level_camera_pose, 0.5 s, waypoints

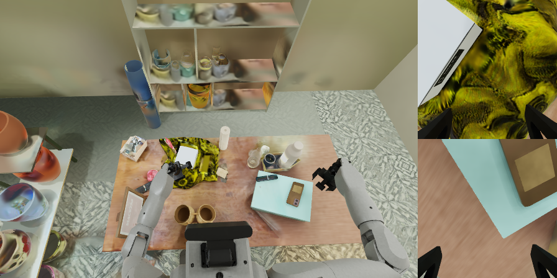R 671 1230 403, -9 98 -15, -66 5 75, 88. L -175 1352 520, 19 95 26, 39 17 -91, 72. Camera 1452, 1 87 50, 100 -1 0
R668808351491598485434505575088 L456838380519595526539517409072

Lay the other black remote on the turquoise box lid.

L407841362489598518550521416072
